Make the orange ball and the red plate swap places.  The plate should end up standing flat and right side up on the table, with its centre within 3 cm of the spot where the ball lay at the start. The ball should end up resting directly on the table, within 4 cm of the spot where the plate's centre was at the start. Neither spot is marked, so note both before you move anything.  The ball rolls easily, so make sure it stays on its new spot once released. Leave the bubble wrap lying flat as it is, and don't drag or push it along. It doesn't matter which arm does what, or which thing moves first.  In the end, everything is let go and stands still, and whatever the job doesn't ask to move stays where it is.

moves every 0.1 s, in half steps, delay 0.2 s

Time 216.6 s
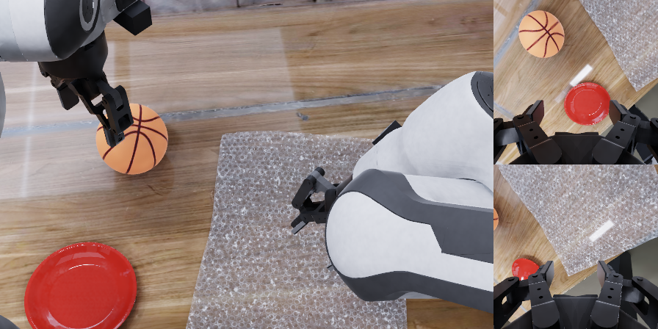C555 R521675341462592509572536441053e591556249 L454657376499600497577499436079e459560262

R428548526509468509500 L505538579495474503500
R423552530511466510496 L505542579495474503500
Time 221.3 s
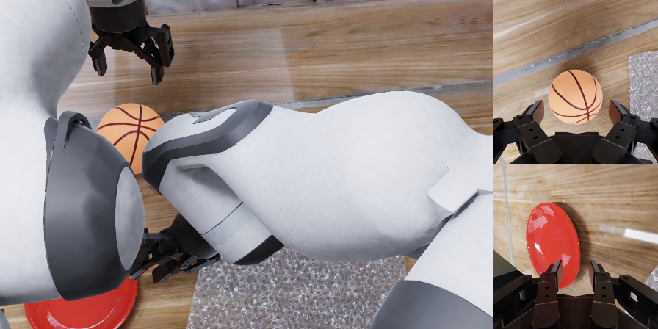C555 R466710347435575486573566516033e543577288 L457681415499600493598500479079e458590302

R496504501
R496504501
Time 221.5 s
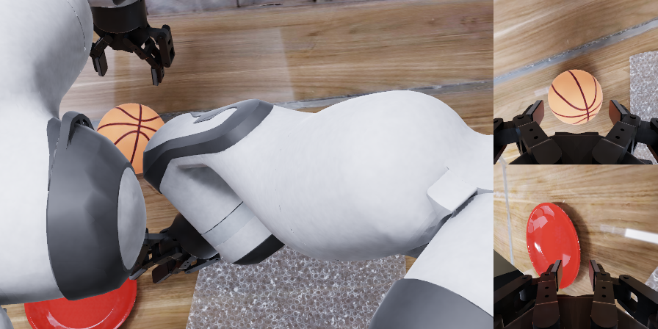C555 R466710347435575486573566516033e543577288 L457681415499600493598500480079e458591302

R496504501
R496504501
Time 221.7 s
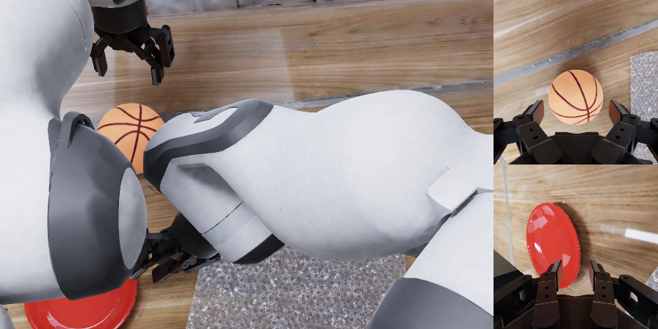C555 R465710347435575486573566516033e543577288 L457682415498600493598500480079e458591302

R496504499
R498502500
hold
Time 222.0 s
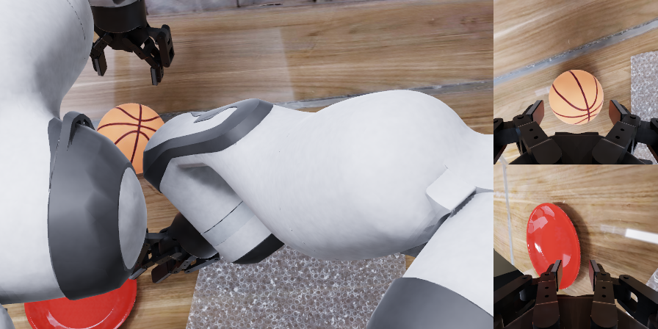C555 R465710347435575485573567516033e543578289 L456681415498600493598500480079e458591302

hold
hold
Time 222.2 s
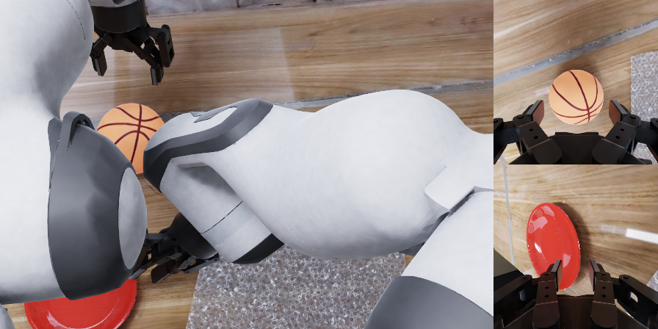C555 R465710348435574485573567516033e543578289 L456681415498600493598500480079e458591302

R488512500
R478524501
R468536499
R462544501
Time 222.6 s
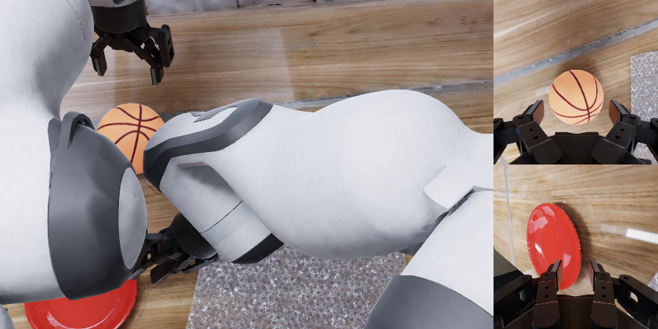C555 R464711347434574485572567516033e542579289 L456681415498600493598500480079e458591302

R465542503
R469538506
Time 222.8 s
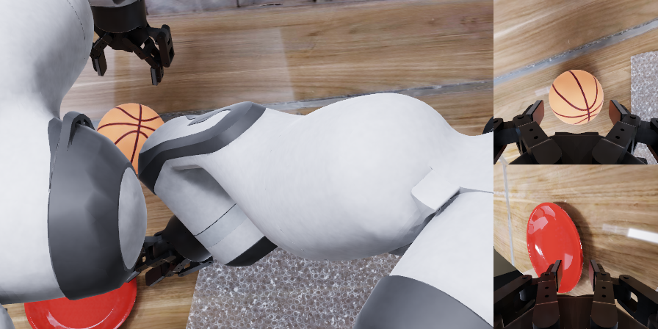C555 R461713347434573484572568516033e541580290 L456681415498600493598500480079e458591302

R482532510503502496479
R492526511505502497479
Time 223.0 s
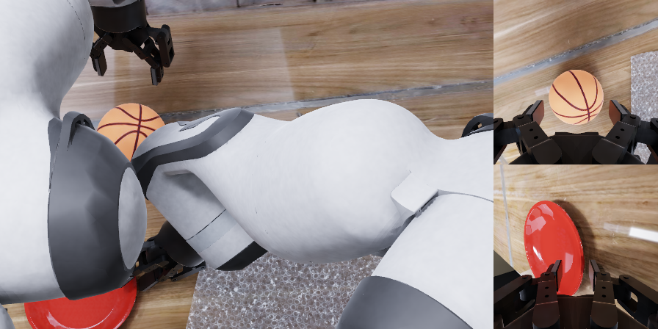C555 R459716346434573484572568515033e539583291 L456681415498600493598500480079e458591302

R501518510505502497474
R500500500500500500484
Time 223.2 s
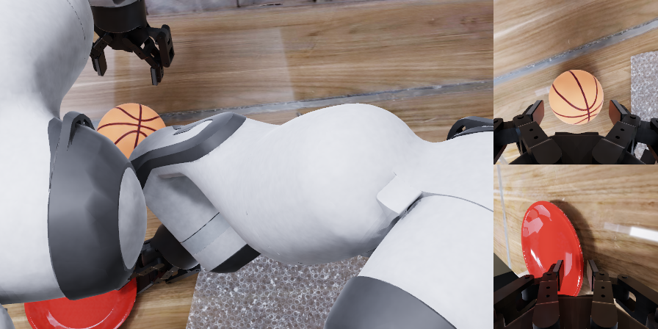C555 R458717346434573483572568515021e538584292 L456681415498600493598500480079e458591302

R500500500500500500493
hold
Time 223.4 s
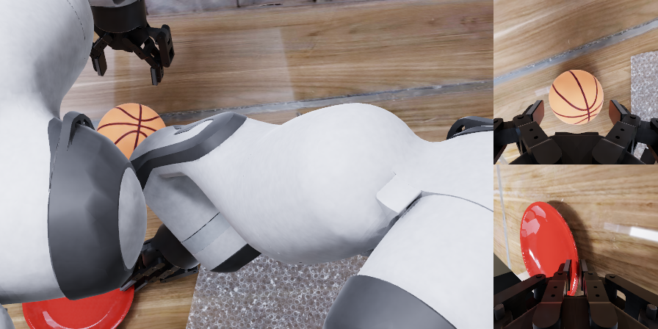C555 R458718347433573484571569515008e538584292 L456681415498600493598500480079e458591302

R506504499
R507506497
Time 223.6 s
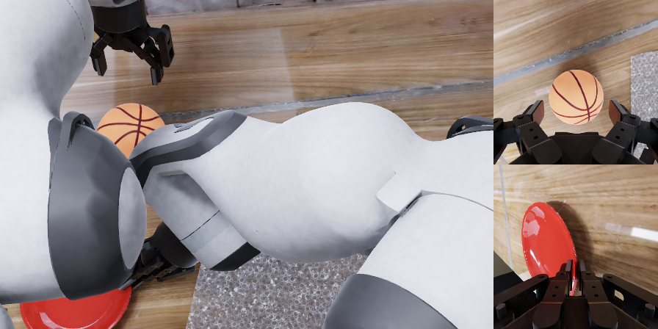C555 R458717347433572483571569515007e538584292 L456681415498600493598500480079e458591302

R507506497
R510486497501500496493
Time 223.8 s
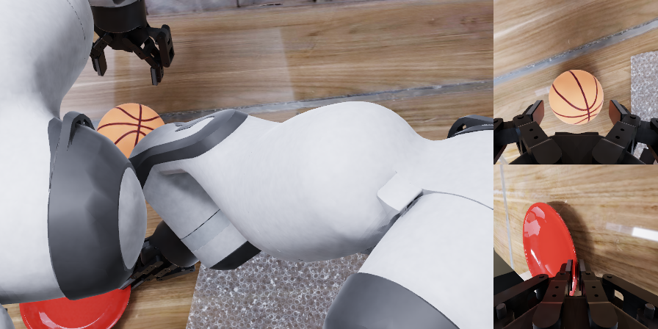C555 R458717347433572483571569515007e538584292 L456681415498600493598500480079e458591302

R514468498500500498493
R530440504502500500493
R546420506499500504493
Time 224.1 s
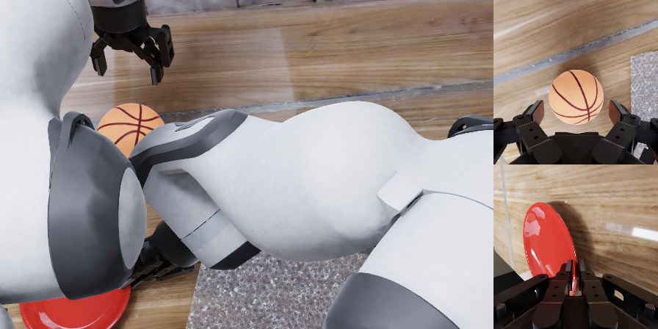C555 R457716347432572483570570515007e539584292 L456681415498600493598500480079e458591302

R558420504499500504494
R563424499497500506495
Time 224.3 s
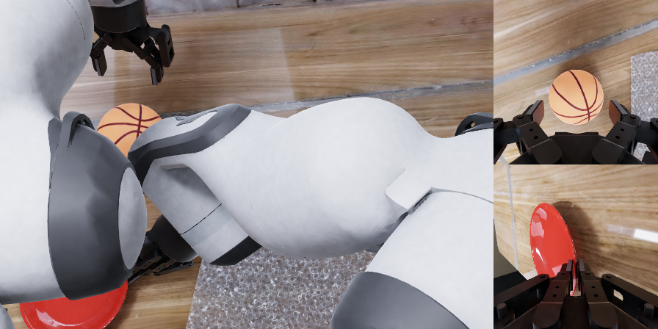C555 R458712349431571485569570516005e541582292 L456681415498600493598500480079e458591302

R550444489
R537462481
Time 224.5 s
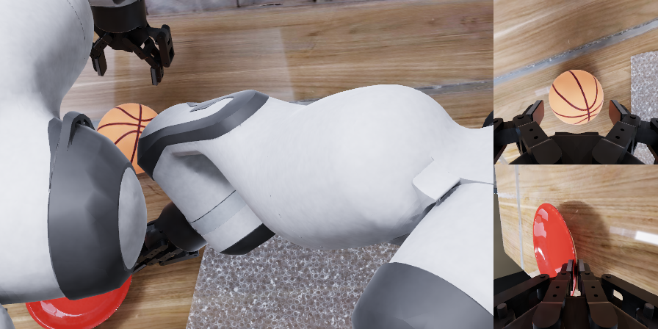C555 R461707351430569485568572515002e544579291 L456681415498600493598500480079e458591302

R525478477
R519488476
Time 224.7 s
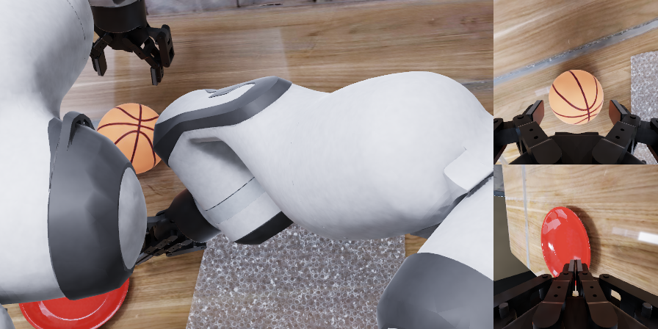C555 R463704352428568486567573514001e546577291 L456681415498600493598500480079e458591302

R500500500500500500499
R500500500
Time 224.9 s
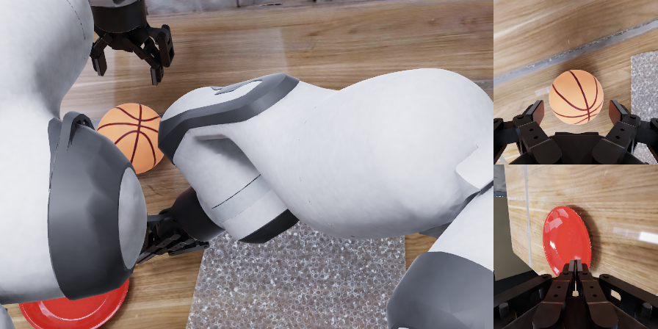C555 R463704351428568485567573514001e546576290 L456681415498600493598500480079e458591302

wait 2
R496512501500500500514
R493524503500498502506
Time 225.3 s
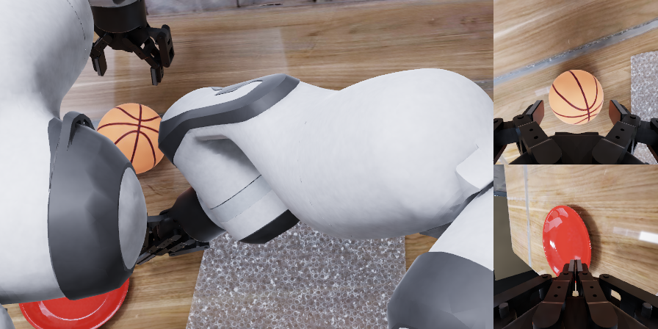C555 R463704351428568485567573514001e546576290 L456681415498600493598500480079e458591302

R493524503
R491530505500498500505
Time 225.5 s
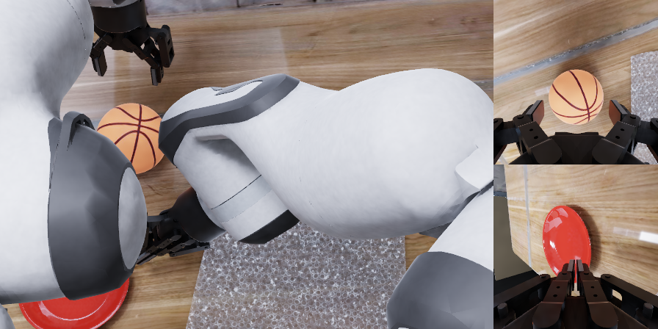C555 R463704351428568486566573514012e546577291 L456682415498600493598500480079e458591302

R489528507498498500509
R489524507498500502506
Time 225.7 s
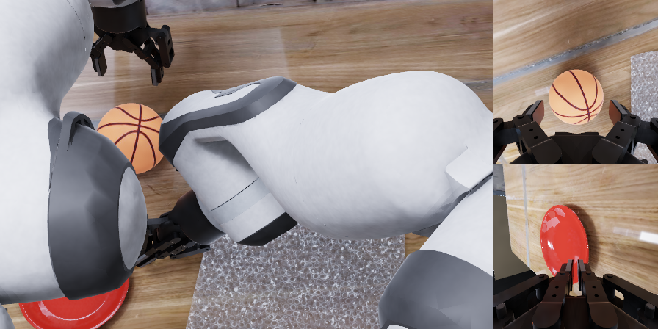C555 R463707351428568485566573514010e545578292 L456682415498600493598500480079e458591302

R489522507
R491516505
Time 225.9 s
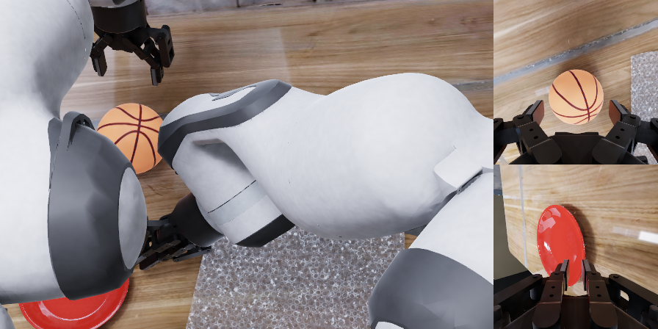C555 R463709352428568485566573514016e544580293 L456682415498600493598500480079e458591302

R491514505500498502506
R491514505500498502506
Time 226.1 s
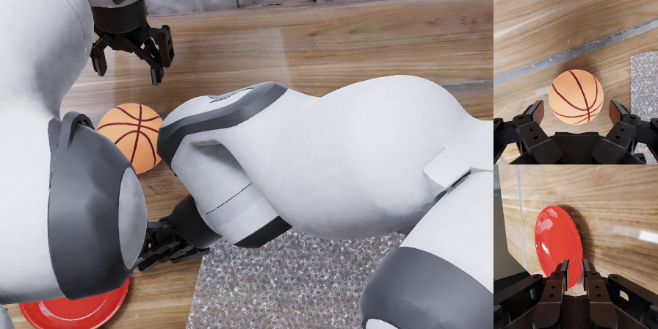C555 R462710352428568485566574514016e543581293 L456682415498600493598500480079e458591302

R489516505
R492512503
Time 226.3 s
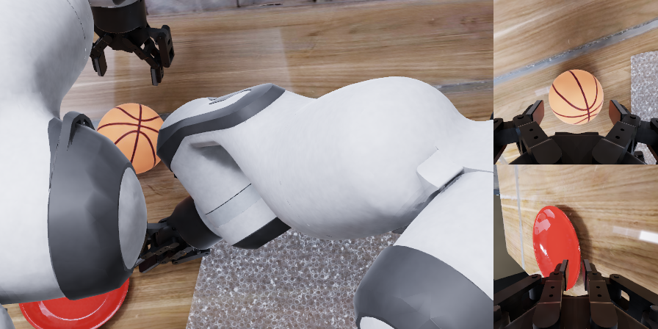C555 R462711352428568484566574514023e543582294 L456682415498600493598500480079e458591302

R494508501
R494502501
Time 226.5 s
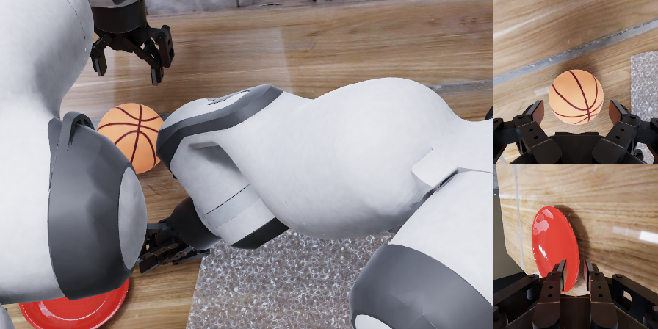C555 R461713352428568484566574514022e542582295 L456682415498600493598500480079e458591302

R496498501
R496498501
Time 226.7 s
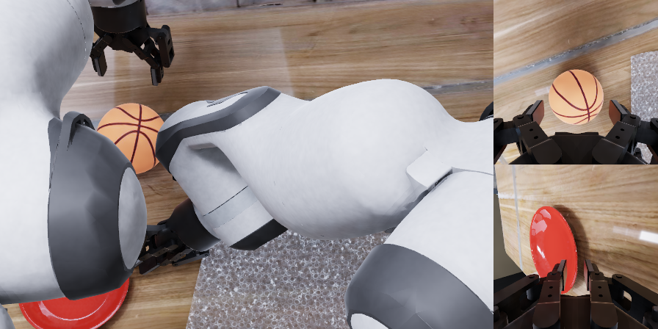C555 R461713352428568484566574514022e542583295 L456682415498600493598500480079e458591302

R496498501
R496498501
R496498501
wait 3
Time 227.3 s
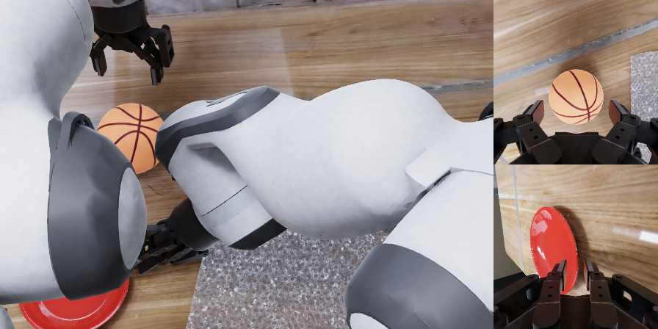C555 R461713352428567484566574514022e542583295 L456681415498600493598500480079e458591302

hold
hold
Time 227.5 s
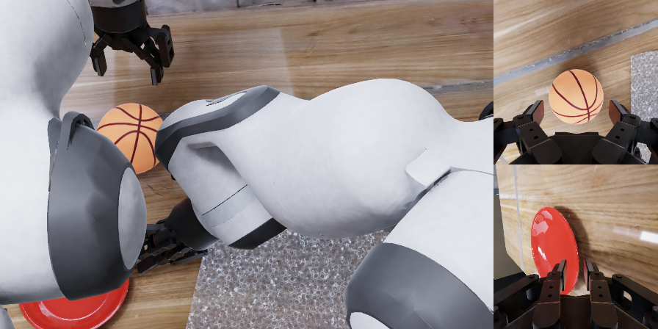C555 R461713352428567484566574514022e542583295 L456681415498600493598500480079e458591302

hold
R494506497
R486514496
R482520496
R478524495
R480524497
